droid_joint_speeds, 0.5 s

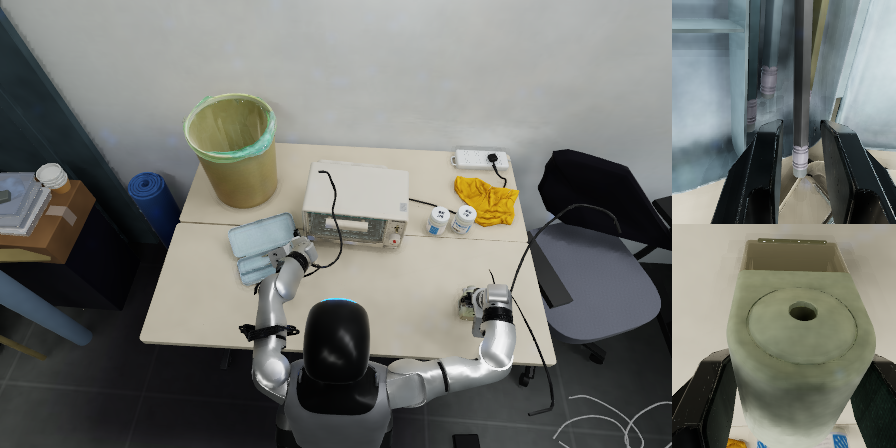R joints -49 -88 37 23 -106 -70 -21, 264 -365 61, 31 -1 -95, 5 100 0, 47. L joints -104 24 -123 52 106 -44 20, 434 139 27, 50 20 -84, 72 44 54, 18. Camera -169 14 1106, 54 1 -84, 4 -100 2

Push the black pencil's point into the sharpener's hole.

[-0.31, 0.00, 0.21, -0.47, 2.90, 0.47, 3.05, 0.97, -0.05, -0.06, -0.30, 0.04, -0.29, 0.12, 0.00, 1.00]
